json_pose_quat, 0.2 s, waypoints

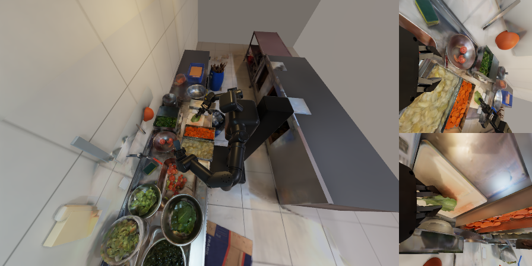R 354 -317 33, 54 54 -64, 45 46 77, 23. L 449 240 231, 30 -64 -71, -91 -43 0, 49. Camera 239 648 1185, 4 -53 -85, -99 -10 1
{"right": {"position": [0.354, -0.317, 0.033], "rotation": [0.163, 0.345, 0.839, 0.389], "gripper": 0.023}, "left": {"position": [0.449, 0.240, 0.231], "rotation": [0.205, 0.780, -0.495, 0.323], "gripper": 0.049}}

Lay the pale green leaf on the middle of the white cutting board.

{"right": {"position": [0.344, -0.323, 0.038], "rotation": [0.165, 0.344, 0.837, 0.392], "gripper": 0.028}, "left": {"position": [0.449, 0.239, 0.232], "rotation": [0.204, 0.779, -0.496, 0.324], "gripper": 0.050}}
